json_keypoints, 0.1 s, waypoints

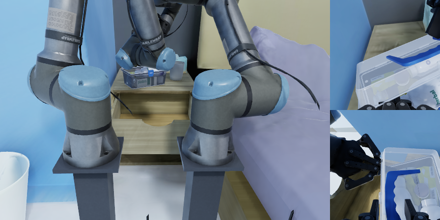R 638 -3 176, -59 43 -68, 80 43 -42, 38. L 575 66 121, 79 16 -59, 9 -98 -15, 0. Camera -564 15 376, 91 -8 -40, -7 -100 4
{"right": {"points": [709.0, -55.2, 258.1, 615.1, -15.6, 188.5, 661.1, 8.9, 164.2]}, "left": {"points": [479.6, 46.5, 192.0, 575.5, 56.1, 119.7, 573.6, 76.2, 122.8]}}

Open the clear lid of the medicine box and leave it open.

{"right": {"points": [714.1, -58.9, 271.6, 620.3, -19.7, 201.7, 666.4, 5.0, 177.5]}, "left": {"points": [480.0, 46.7, 191.6, 575.5, 56.4, 119.0, 573.7, 76.1, 122.0]}}
